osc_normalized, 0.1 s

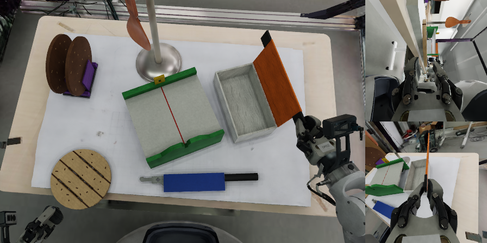R 454 -234 162, 86 42 -30, 36 -90 -24, 7. L 199 392 8, 88 -47 0, 0 0 100, 31. Camera 192 37 906, 31 2 -95, 8 -100 0

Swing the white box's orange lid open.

[0.018, 0.025, 0.003, 0.002, -0.001, 0.021, 1.00, 0.000, 0.000, 0.000, -0.002, -0.002, 0.004, 0.52]
